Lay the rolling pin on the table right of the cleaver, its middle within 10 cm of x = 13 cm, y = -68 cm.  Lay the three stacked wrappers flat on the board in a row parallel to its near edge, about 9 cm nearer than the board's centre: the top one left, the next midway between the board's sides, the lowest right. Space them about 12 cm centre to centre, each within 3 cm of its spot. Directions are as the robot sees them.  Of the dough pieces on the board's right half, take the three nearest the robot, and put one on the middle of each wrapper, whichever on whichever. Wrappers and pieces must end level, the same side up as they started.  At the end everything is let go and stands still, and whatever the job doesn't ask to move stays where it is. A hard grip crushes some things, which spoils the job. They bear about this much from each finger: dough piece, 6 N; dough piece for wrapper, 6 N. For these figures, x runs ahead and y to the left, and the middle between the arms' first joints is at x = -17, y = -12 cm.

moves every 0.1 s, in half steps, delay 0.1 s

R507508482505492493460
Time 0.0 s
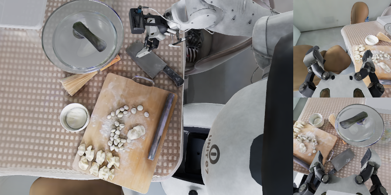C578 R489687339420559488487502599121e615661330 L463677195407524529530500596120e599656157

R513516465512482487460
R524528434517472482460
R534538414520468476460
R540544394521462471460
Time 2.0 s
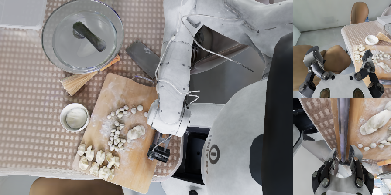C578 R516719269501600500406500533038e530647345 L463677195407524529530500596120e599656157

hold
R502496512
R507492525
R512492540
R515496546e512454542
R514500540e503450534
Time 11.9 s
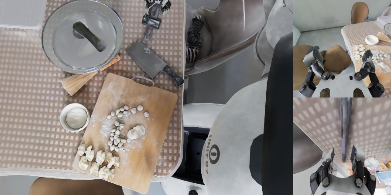C578 R511722384502600501407501536053e576616373 L463677195407524529530500596120e599656157

R473486361498490502500
R473494361498490502500
R477500360498488500500
R478502360498488500500
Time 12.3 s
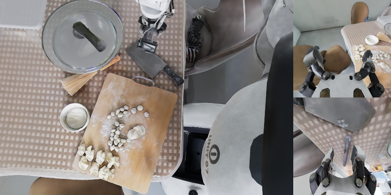C578 R506719358500600501405500532055e572616373 L463677195407524529530500596120e599656157

R478502360498488498500
R478500360498486498500e428536486
R478500360500486500500e424544478
R480502355498488500500
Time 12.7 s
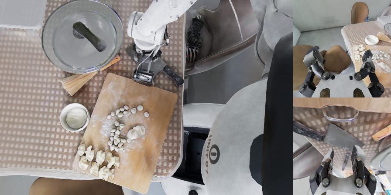C578 R501719334500600501403500525055e560620371 L463677195407524529530500596120e599656157

R480502355498488498500
R477500360498488500500
R477500362498488500500
R477500362500490500500
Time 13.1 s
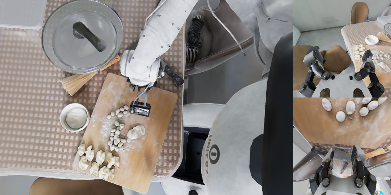C578 R496719302501600501402501518055e539628361 L463677195407524529530500596120e599656157

R475502362500490500500
R477504362498490500500
R481510381498492500500
R482516398500492500500
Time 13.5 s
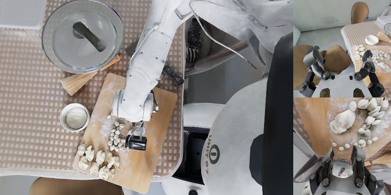C578 R492720275501600500401501511055e522635344 L463677195407524529530500596120e599656157

R486516429
R492514449500496500500
R495508476e481484475
R498502492e486480491
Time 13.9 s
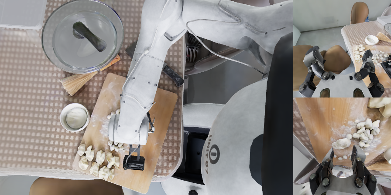C578 R490722261501600500400501508055e515638332 L463677195407524529530500596120e599656157

R495498505
hold
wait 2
R498508500
R498518498
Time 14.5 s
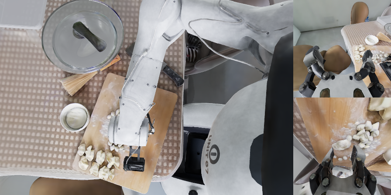C578 R489723261501600500400501508055e514636331 L463677195407524529530500596120e599656157

R500520498
R502520500e490488492
R500516500e488482492
R497510505
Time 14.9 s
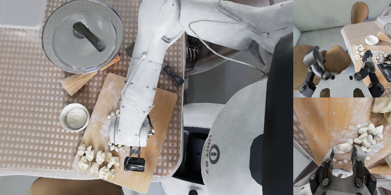C578 R490726260501600500400501508055e513636330 L463677195407524529530500596120e599656157

R498504500500500502495
R500502500500500500495
R500500500500500500495
R500500498500500500495
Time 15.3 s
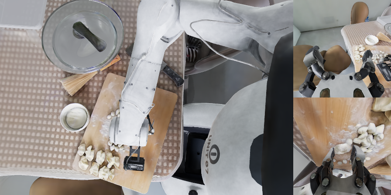C578 R489727261500600501400500508051e512635329 L463677195407524529530500596120e599656157

R500500498500500500495
R500500500500500500495
R500500500500500500495
R500500500500500500495
